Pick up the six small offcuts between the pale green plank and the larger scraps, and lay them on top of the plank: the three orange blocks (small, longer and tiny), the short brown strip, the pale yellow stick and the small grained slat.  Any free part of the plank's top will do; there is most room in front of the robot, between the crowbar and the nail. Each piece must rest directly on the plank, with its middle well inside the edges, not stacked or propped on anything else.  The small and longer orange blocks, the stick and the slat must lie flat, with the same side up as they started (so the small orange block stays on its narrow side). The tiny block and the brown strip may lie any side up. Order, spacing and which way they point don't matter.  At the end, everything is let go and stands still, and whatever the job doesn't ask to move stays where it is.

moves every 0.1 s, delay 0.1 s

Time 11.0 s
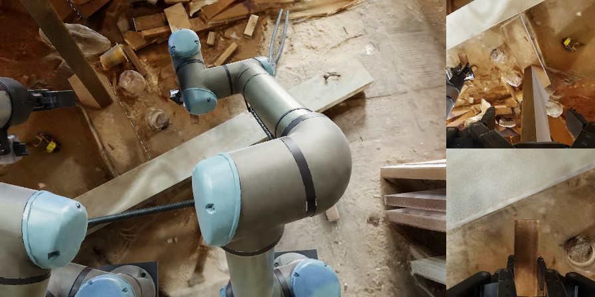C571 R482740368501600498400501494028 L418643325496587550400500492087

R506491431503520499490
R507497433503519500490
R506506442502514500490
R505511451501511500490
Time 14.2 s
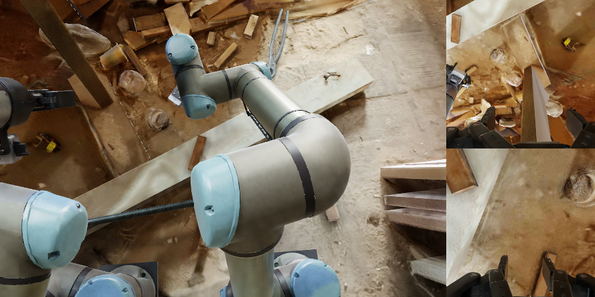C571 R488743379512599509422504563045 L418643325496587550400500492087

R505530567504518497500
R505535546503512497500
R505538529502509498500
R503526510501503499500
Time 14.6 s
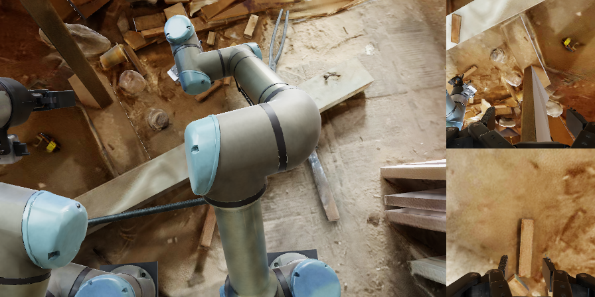C571 R490754400518598511437503577045 L418643325496587550400500492087

R501511505
hold
hold
hold
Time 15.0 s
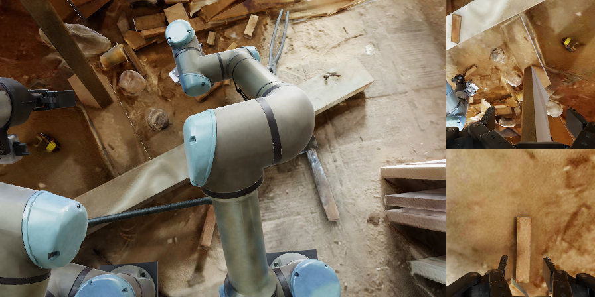C571 R490758402519598511438503579045 L418643325496587550400500492087

R501508501
R502516502
R505529503500501499500
R506535502501502498500
R507533502
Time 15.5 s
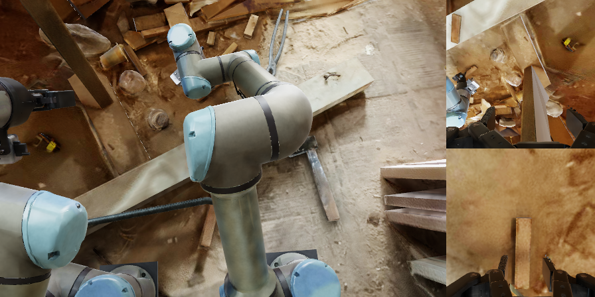C571 R491764403519597511439503579045 L418643325496587550400500492087

R505526502
R504518501
R502513501
R501506501499500500488
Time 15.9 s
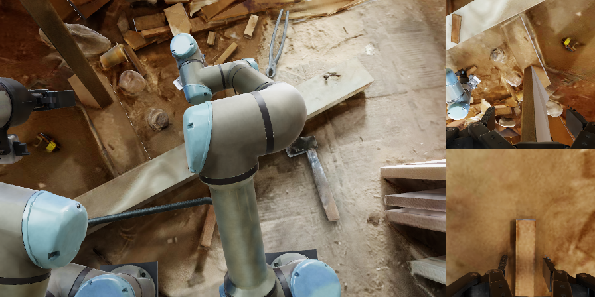C571 R493773404521597512440503580045 L418643325496587550400500492087

R500504500499500500488
R500502500500499500460
R500502500500499500466
R500502499500500500467
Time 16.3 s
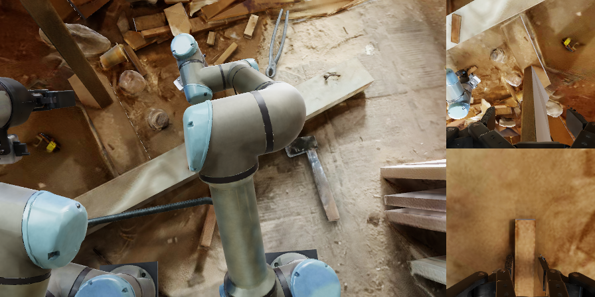C571 R493774404520597512439503579028 L418643325496587550400500492087

R500501500500500500477
R500501500500500500477
R500501500500500500477
hold
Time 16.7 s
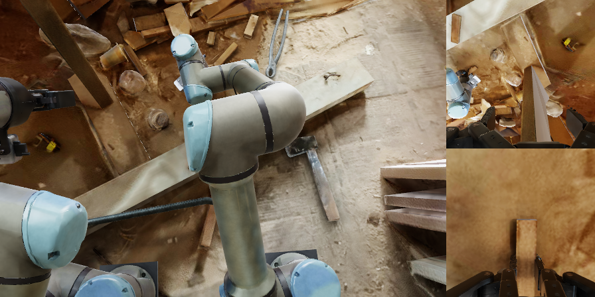C571 R493774404520597512439503579023 L418643325496587550400500492087

hold
R498491498
R496481497
R495461486499497501490
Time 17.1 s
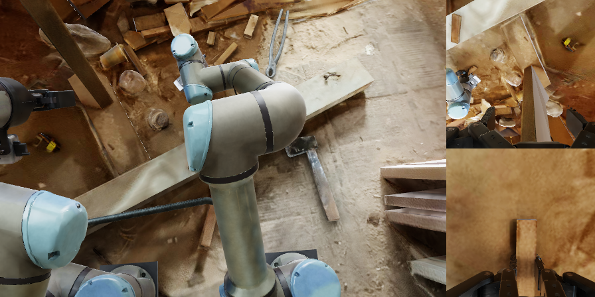C571 R493771404520597512440503580023 L418643325496587550400500492087

R496450476498495502490
R502446459497491503490
R506450450496489504490
R512457441495486505490
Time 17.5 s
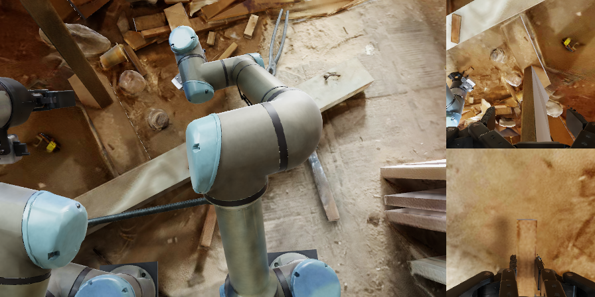C571 R493755393517598510434504575023 L418643325496587550400500492087

R514460439495486505490
R517465437495485505490
R517465436495485505490
R518471435495486505490
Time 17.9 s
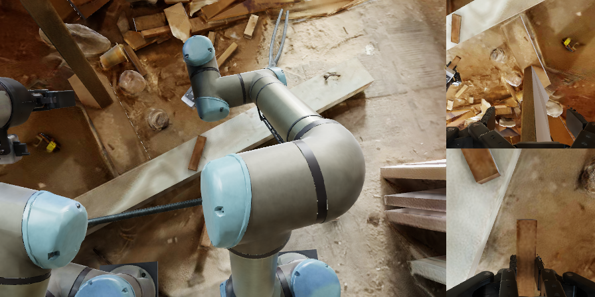C571 R498741371509599506421504561023 L418643325496587550400500492087

R517476434496487504490
R515496444497490503490
R512512455497492502490
R506525476498496501490
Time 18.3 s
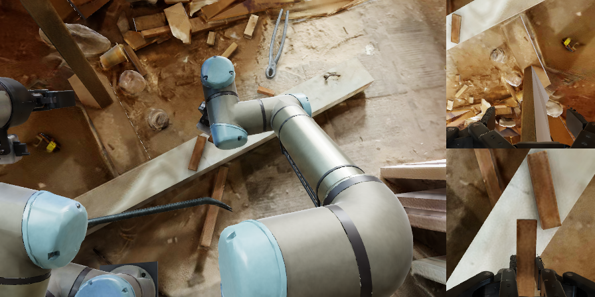C571 R505736346503600501412502547023 L418643325496587550400500492087

R502524490
R500520499
R500515499
R500507499
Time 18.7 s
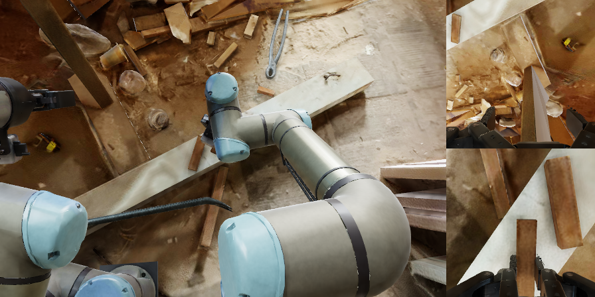C571 R505743344503600501411502546023 L418643325496587550400500492087

R500503500
hold
hold
R500500500500500501522
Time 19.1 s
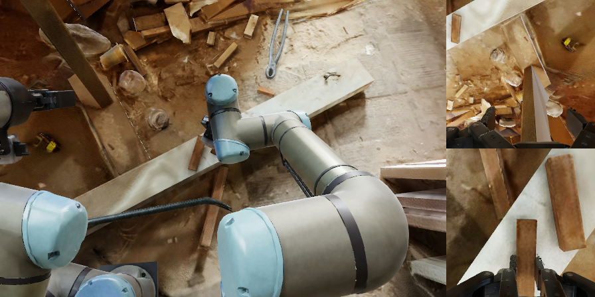C571 R505744344503600501411502546023 L418643325496587550400500492087

R500500500500500501522
R500500500500500500522
R500500500500500500515
hold
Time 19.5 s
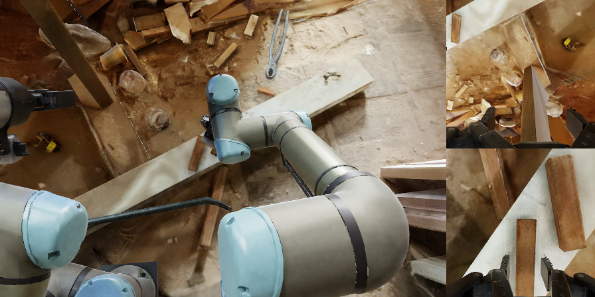C571 R505744344502600501411502546043 L418643325496587550400500492087

hold
hold
hold
R500491503
R500482506
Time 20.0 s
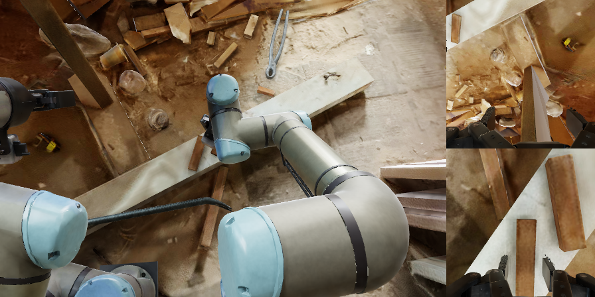C571 R505744344502600500411502546045 L418643325496587550400500492087

R500480527501501500500
R501485546502502500500
R502495564503503500500
R504501567503504500500
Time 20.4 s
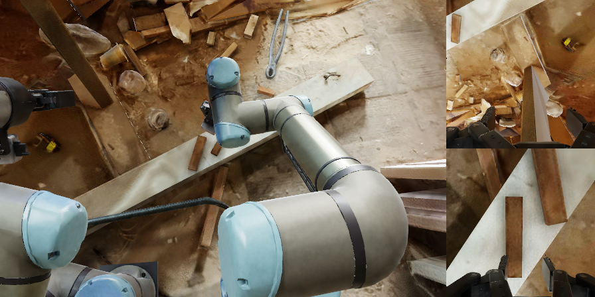C571 R506738358502600502412501547045 L418643325496587550400500492087

R504507570504505500500
R503509571505506500500
R503510571505506500500
R503510570505506500500
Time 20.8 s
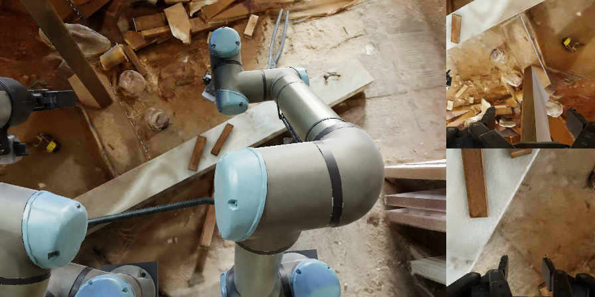C571 R506740380502600507415498553045 L418643325496587550400500492087

R504510570505506500500
R503510570505507500500
R503511571505506500500
R503511570504506500500
